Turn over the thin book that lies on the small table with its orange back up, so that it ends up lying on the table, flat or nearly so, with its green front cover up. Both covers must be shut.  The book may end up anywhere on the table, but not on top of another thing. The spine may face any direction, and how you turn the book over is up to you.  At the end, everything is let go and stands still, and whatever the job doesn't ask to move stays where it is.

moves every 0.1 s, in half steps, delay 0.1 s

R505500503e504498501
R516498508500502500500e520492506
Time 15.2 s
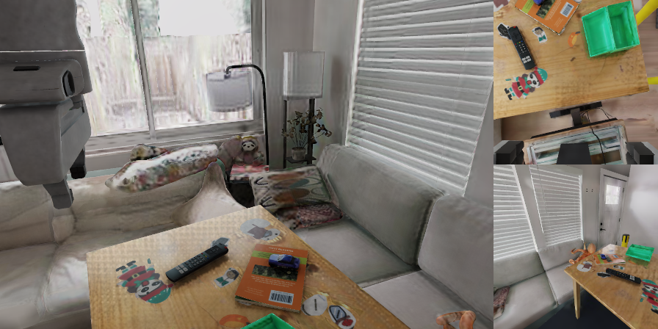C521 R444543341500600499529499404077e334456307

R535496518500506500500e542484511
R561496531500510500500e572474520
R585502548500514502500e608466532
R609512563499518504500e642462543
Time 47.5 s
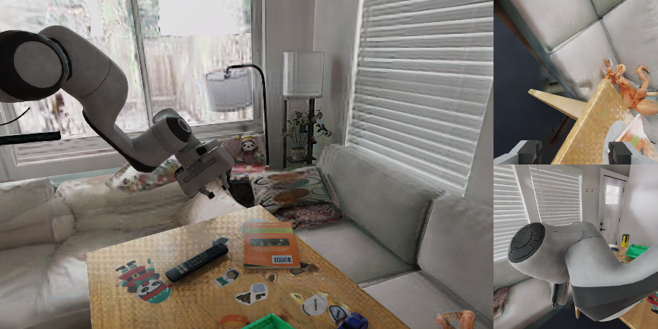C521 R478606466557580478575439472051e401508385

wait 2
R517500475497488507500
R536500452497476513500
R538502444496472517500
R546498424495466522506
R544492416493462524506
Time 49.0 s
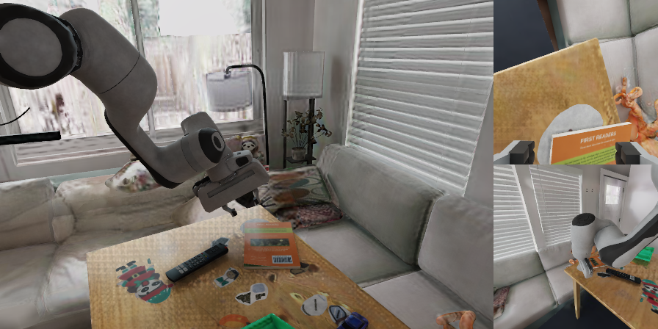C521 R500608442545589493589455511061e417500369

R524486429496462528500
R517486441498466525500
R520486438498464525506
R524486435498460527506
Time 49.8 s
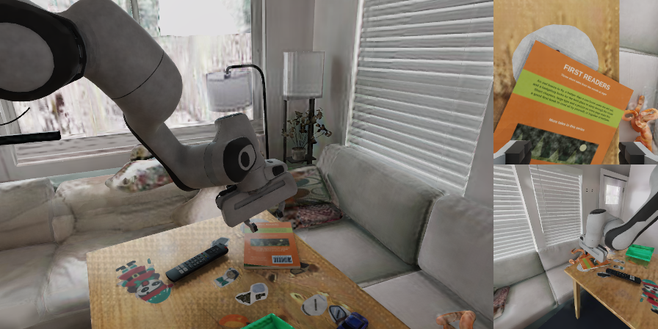C521 R513608422529596499587473541066e429498352

R526496445498462525506
R532498443498460527506
R530500454498464525500
R538502452500464525500
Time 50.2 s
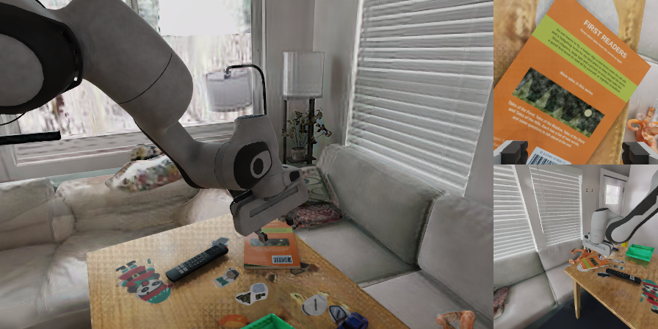C521 R518608412520598500581484556071e433499344

R538504454500464525500
R536504461501464522500
R533508467501468522506
R527512477503474520506
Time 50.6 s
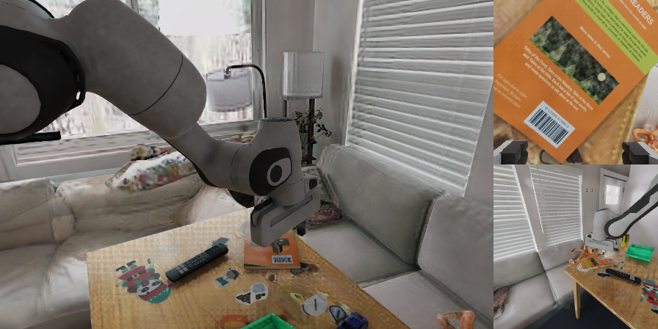C521 R525609402512599498573493568072e437503338

R522512487504478518500
R515512494506480515500
R512508497505482513500
R510504498505484513500
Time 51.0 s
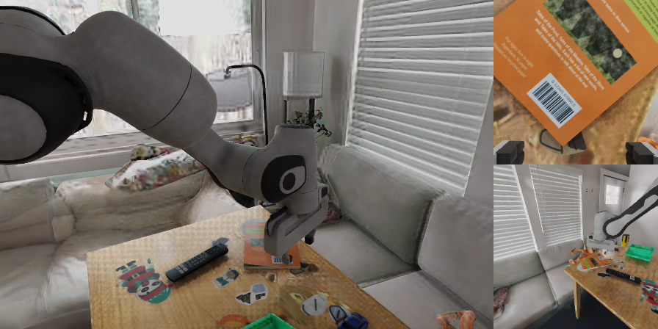C521 R528612398507600497567498575077e439507336

R508502498507486511500
R508500498507488511500
R508500498507488511500
R504498501507490511500
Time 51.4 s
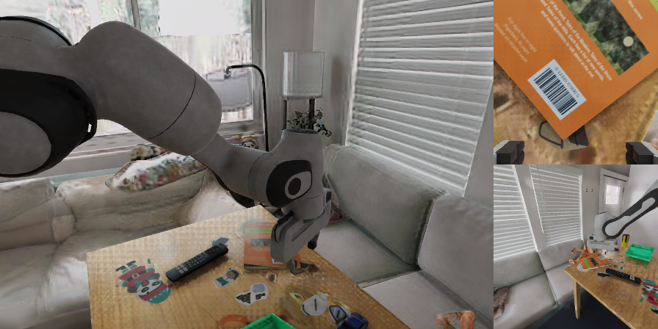C521 R530614396505600497563500578077e440510336

R501494506507492511500
R498492509509492510500
R496490511508494508500
R496490511508494508500
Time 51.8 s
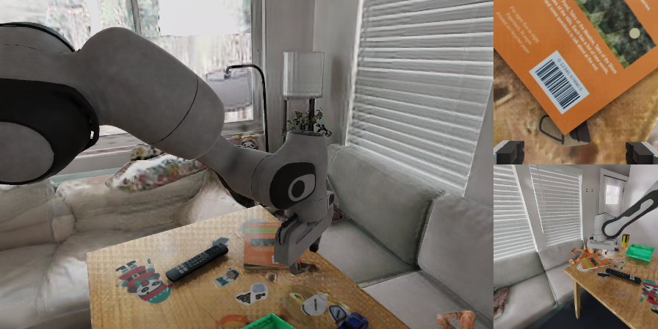C521 R531614395503600497562501579077e440512336

R496490509508494508500
R497492507506496507500
R499494504503498503500
hold
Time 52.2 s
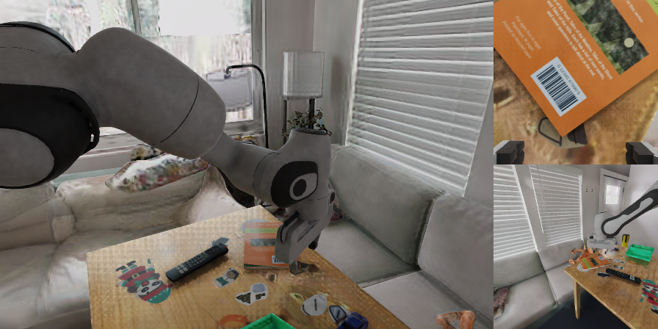C521 R531613396501600499560500580077e441512335

hold
hold
hold
hold
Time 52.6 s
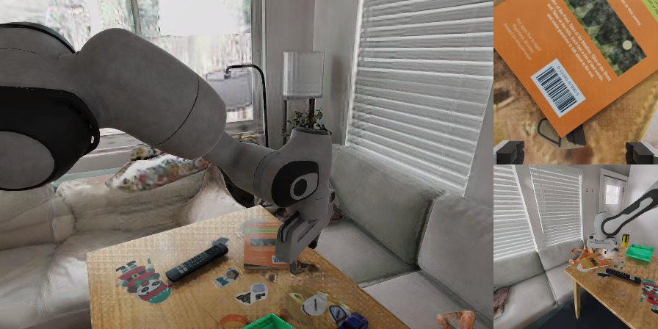C521 R531613396500600500560500580077e441512335

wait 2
Re489486525
Re479478552
Re467470578
R504490499497498495500
R504486499497498495500
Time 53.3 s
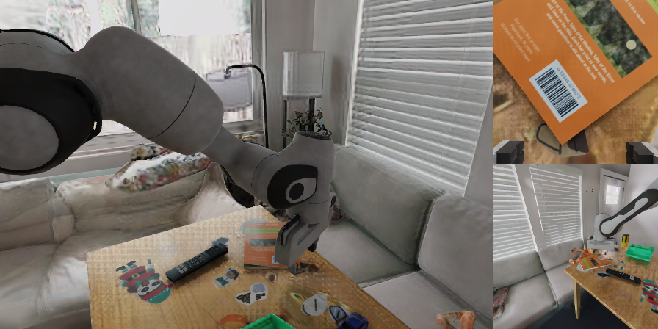C521 R530615396497600501560501580077e439512340

R503488493
R503498485
R500504484
R496506491
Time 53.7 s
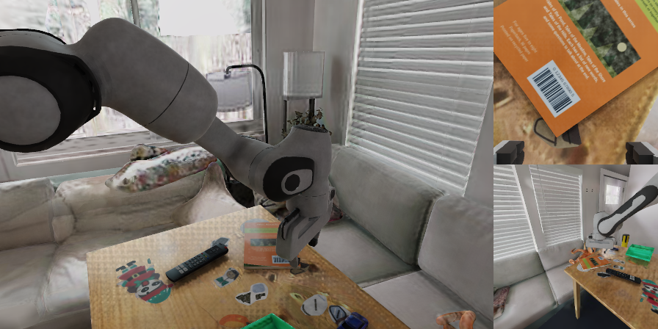C521 R531612397500600499560501580077e437510345

R492504500
R493500504
R495498505
R497496505
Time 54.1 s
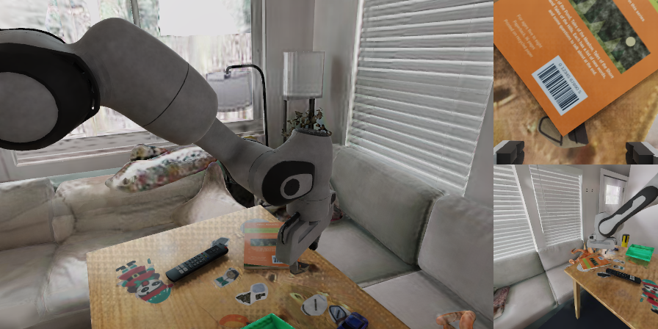C521 R531614395500600499560501580077e437509345

R499498504
R499500504
hold
hold
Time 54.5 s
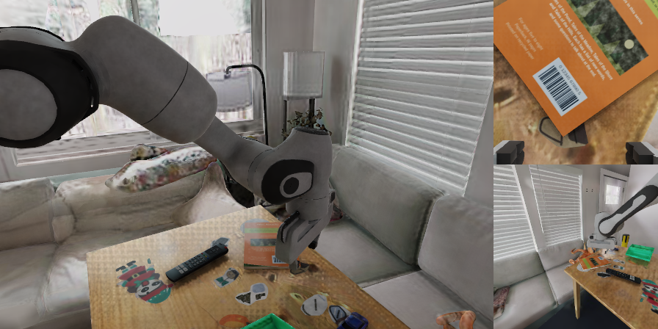C521 R530613396500600499560501580077e437509345

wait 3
R500510502
R500516502
R502522501
R503528503
R505530505
R507532504
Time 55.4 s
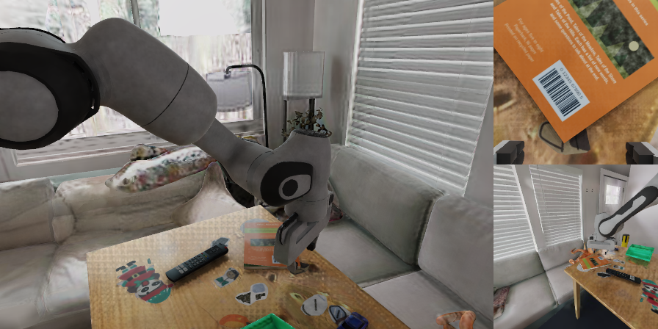C521 R530615396499600499560501580077e437509345

R510528506
R512522505
R512516505
R514510507
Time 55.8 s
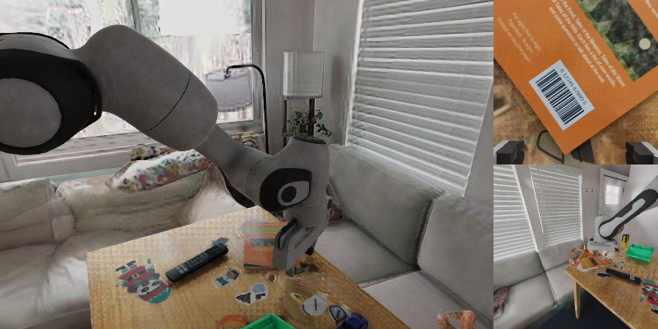C521 R529617396499600499560501580077e437511345

R514508507
R514508507
R514508505
R514508505
R511508504
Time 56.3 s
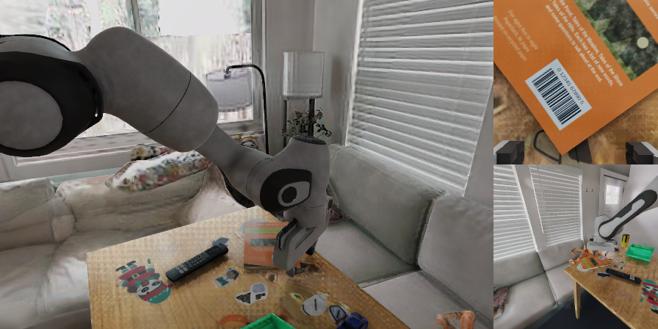C521 R530618396499600500560501580077e437511345

R507506503
R504504501
hold
hold
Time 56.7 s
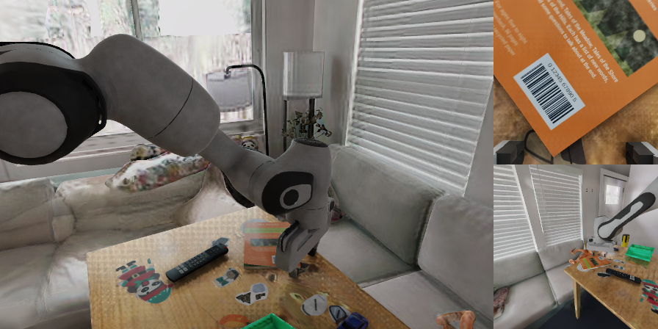C521 R531619397500600500560500580077e438514345

R497496497
R497496497
R497498497
R497498497
R497496497
R497498497
R497498497
R490498511
R483498525
R478498536
R473498541500500500500
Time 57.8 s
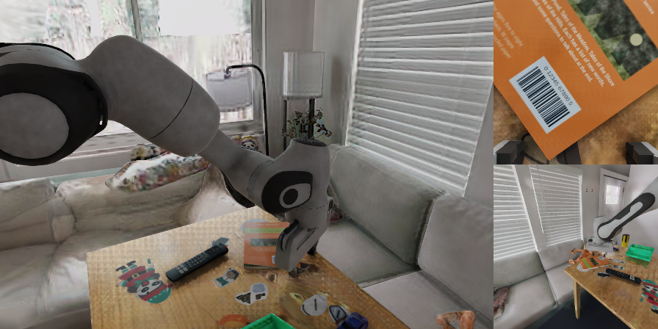C521 R530619399500600500559500581077e438514346

R473498541500498500495
R474498539500498500495
R474498539500498500495
R472498539500498500495
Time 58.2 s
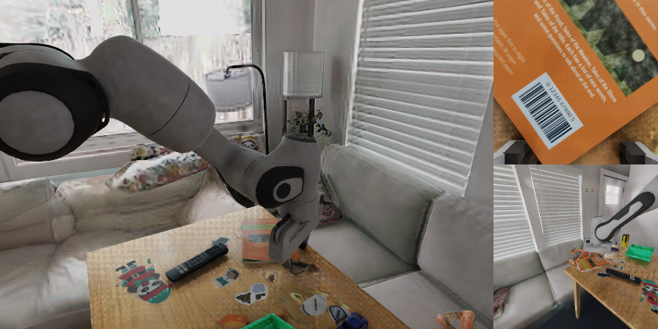C521 R527619405500600500557500582069e436514349

R469498544500496500495
R464498549500494500495
R461498554500492502495
R459498555500490502495
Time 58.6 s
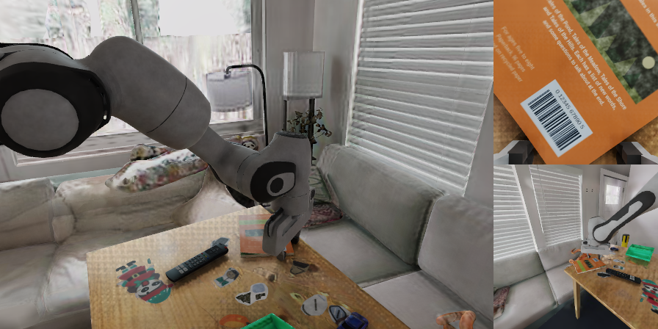C521 R523619411501600499554500584055e435514352

R459498555500490502500
R459498553500488502495
R460500550500486502495
R459500551500484502500
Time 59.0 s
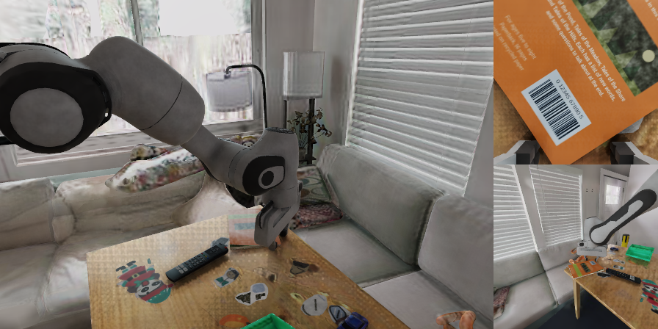C521 R518619420501600499548500588051e433514355

R471490535500488502500
R484482518502492501500
R492454508503508497500
R495428505506524490500
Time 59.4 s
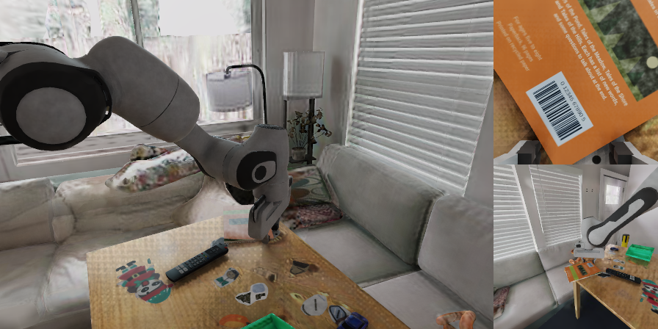C521 R514618426501600499544500590051e432513358

R481426517508536484500
R463438527510544479500
R446458533508548480500
R438474533507550478500
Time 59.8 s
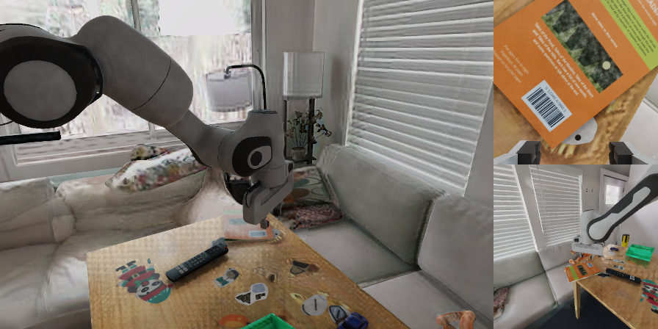C521 R514609430509600503558493581051e429507358

R438482533507550478500
R439484531509552477500
R443484530509552477500
R443484530509552477500
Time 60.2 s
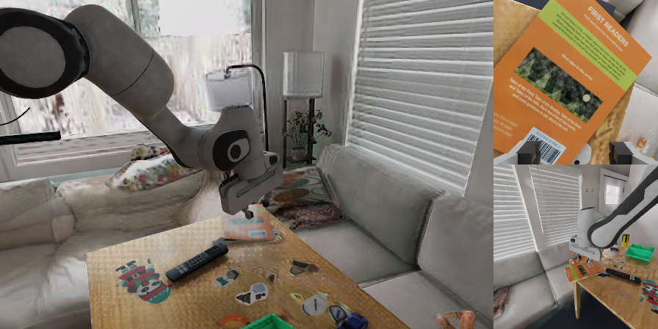C521 R506607438520598503574483565051e422501365

R446484531509552477500
R446484531509552477500
R446486533511550475500
R448488533511550475500
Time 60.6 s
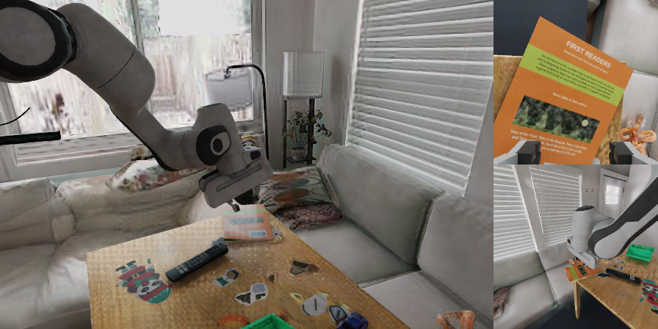C521 R498605445531595500585473544051e413498372

R450490532511550475500
R452492532511552477500
R456496531513552476500
R458504530511552477500
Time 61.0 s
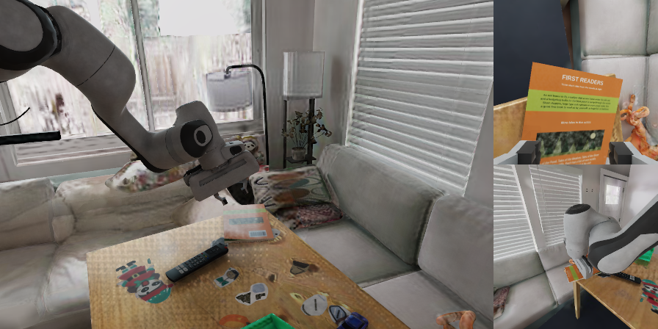C521 R490603452541591495590461521051e403498379

R460510532509552477500
R463514533509550475500
R479512525506536482500
R486512526506534482500
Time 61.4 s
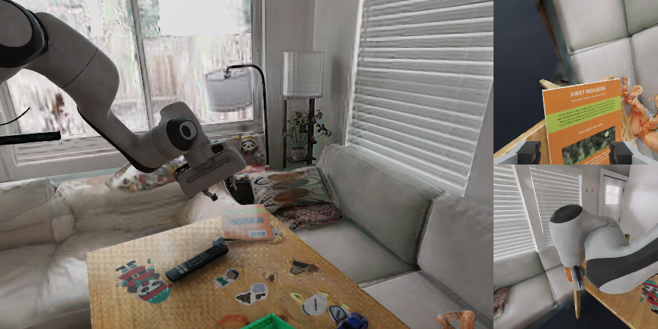C521 R482604457548587489587451498051e394500385

R491512523507534484500
R493512522507534484500
R494512520505526486500
R492514518504522489500
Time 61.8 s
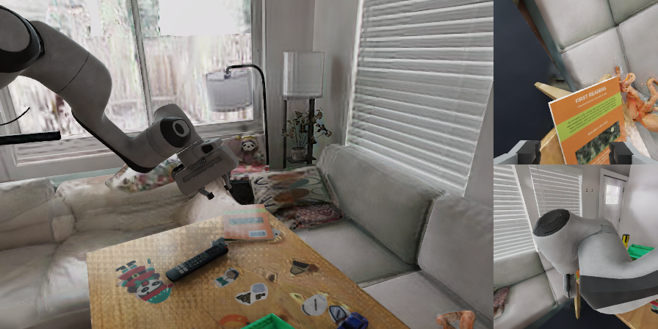C521 R479604460552584483582445485051e389503388

R495514515504520491500
R495512515504520491500
R495512515504520493500
R493512516504520493500
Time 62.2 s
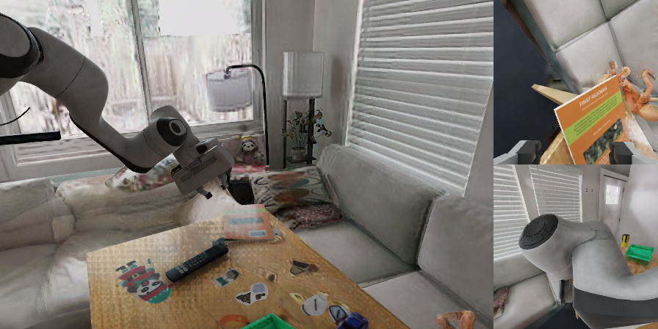C521 R477605462554582480579442478051e387506390

R493512516504520493500
R497512513503516493500
R500510508503512495500
R503510503503508497500
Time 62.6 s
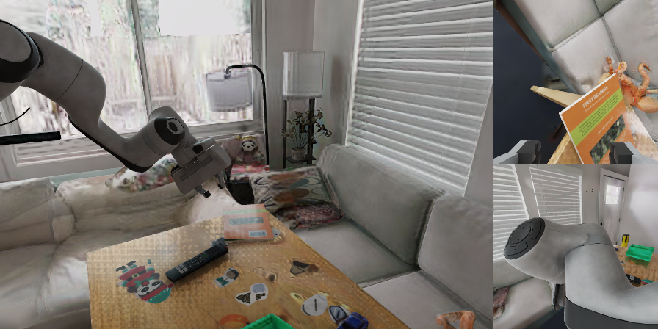C521 R475605465555580477575440472051e385508391

R506510501502506500500
R506508499502506500500
R506508501
R504508501
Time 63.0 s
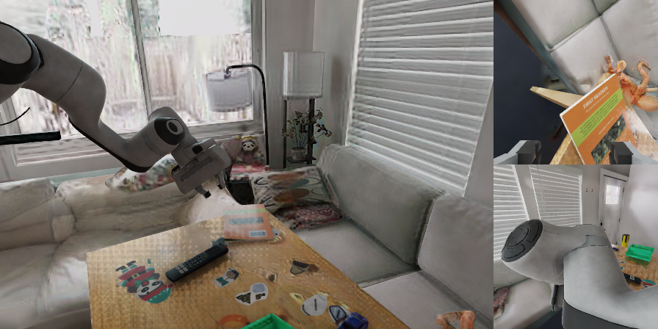C521 R476605465555580477574440470051e385509392

R502506501
R500504502
hold
hold
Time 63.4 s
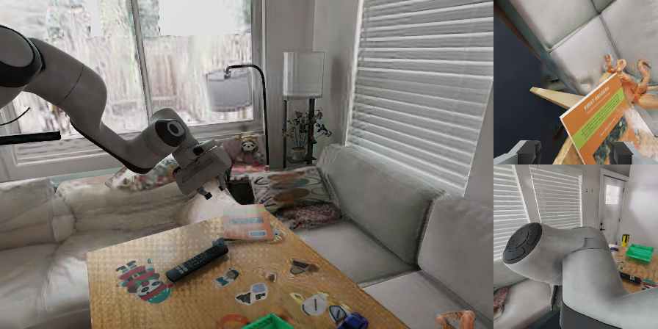C521 R476607465555580476573440469051e385511392

hold
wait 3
R500512500492502485500
R500524502487504472500
R503536505480506459500
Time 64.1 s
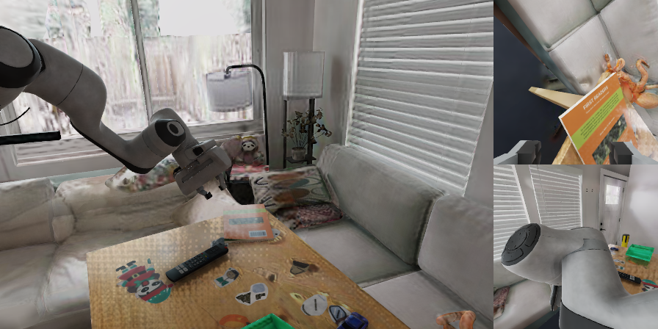C521 R476607465557578474572438468051e384512393

R506544509478504450500
R520550508478504450500
R534550504478502452500
R551546496483500461500
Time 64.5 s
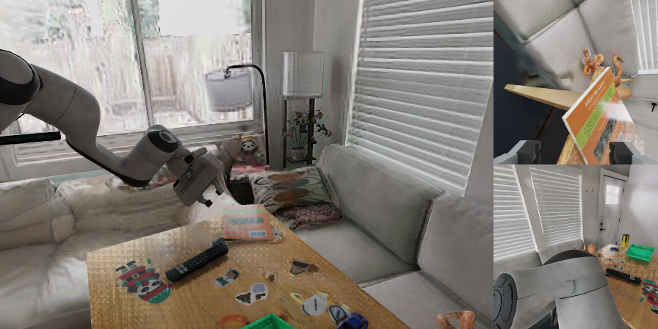C521 R475612464569562464556422473051e380523396

R561540490489498470500
R569534486493498479500
R572528481494498485500
R560520486496498491494
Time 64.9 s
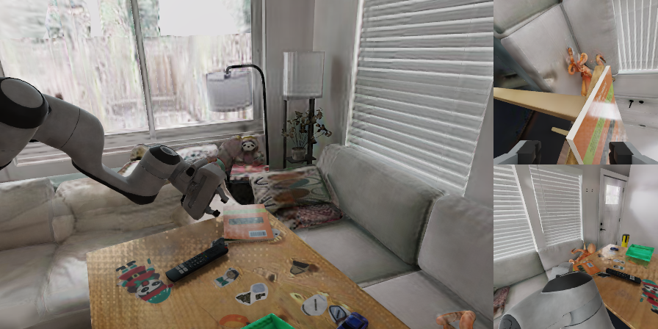C521 R481619462577550460545413478051e381536396

R545514491499498494494
R530496497499498496489
R520480499499498496489
R516454498499498496494
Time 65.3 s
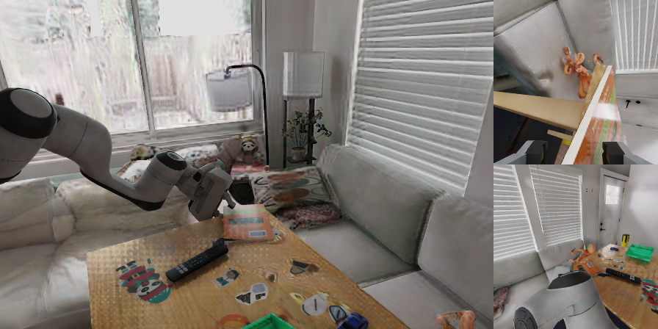C521 R486621461578548460543412478033e385540395

R516434496498498499489e501440504
R516414490498498500489e497420503
R518402481499500502489
R522402472499502506492
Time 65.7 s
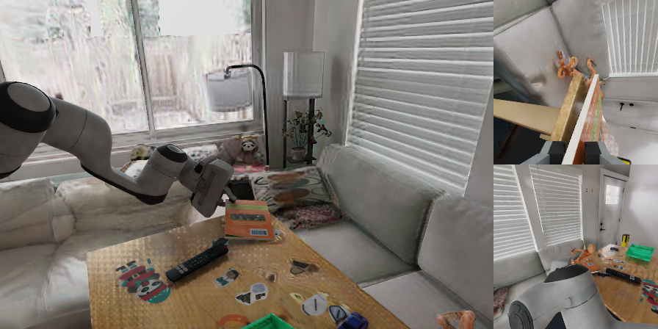C521 R489612462581545461540411479016e385536395

R523402468499502506490
R519412448501492522495
R512420429504482536495
R505428415505474548495
